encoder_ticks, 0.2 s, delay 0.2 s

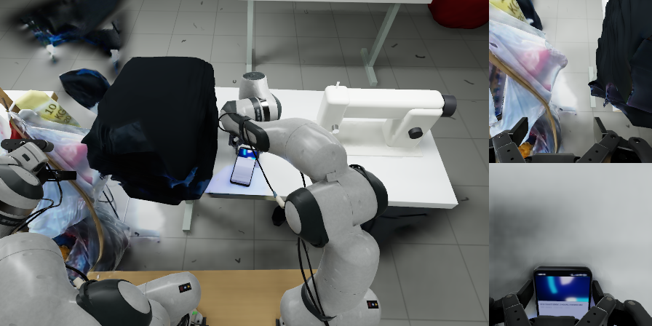R joints 4 16 18 -102 0 109 33, 551 -10 757, -15 3 -99, -21 -98 0, 83. L joints 21 -30 29 -137 -10 129 53, 354 577 902, 50 -1 -87, 0 -100 1, 89. Camera -107 -7 1707, 55 1 -84, 2 -100 1
2090,2235,2251,892,2049,3292,2418,83,2284,1706,2380,489,1930,3520,2656,89

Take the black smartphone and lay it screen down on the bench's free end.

2094,2212,2250,861,2049,3314,2422,89,2284,1706,2380,489,1930,3520,2656,89
